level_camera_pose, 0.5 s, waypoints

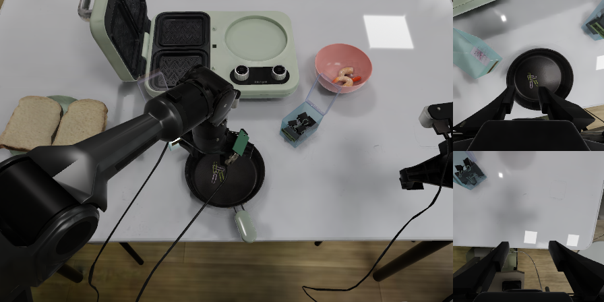R 346 539 236, 6 97 22, 99 -8 9, 70. L -31 604 313, -2 100 7, 96 4 -29, 39. Camera 680, 0 88 47, 100 0 0
R587635309506597522599492509070 L492651328498600507596504471039

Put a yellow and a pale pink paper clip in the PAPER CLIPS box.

R587635309506597522599492508070 L495655324499600499598501478040
